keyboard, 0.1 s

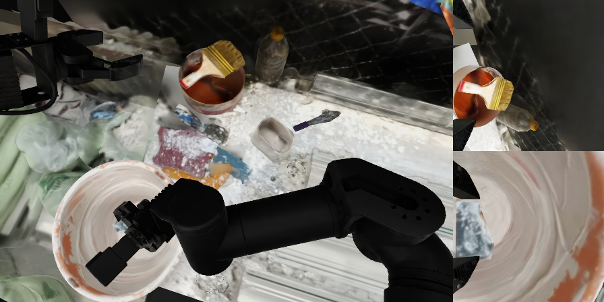R -220 688 31, -45 89 -7, -67 -28 69, 76. L -202 495 382, 52 56 64, 81 -10 -57, 108. Camera 766, 0 95 30, 100 0 0

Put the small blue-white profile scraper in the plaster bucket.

R> a2 f8 x41
